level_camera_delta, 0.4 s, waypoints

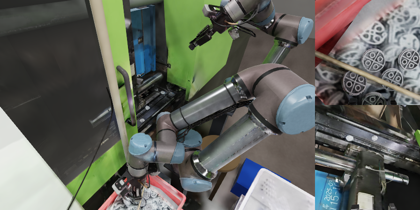R 154 261 722, -68 71 18, -25 0 -97, 38. L -101 751 289, -15 97 -17, 25 -13 -96, 39. Camera 780, 0 64 76, 100 0 0

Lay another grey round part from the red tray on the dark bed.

R500500500500500500501 L501498500500501500461
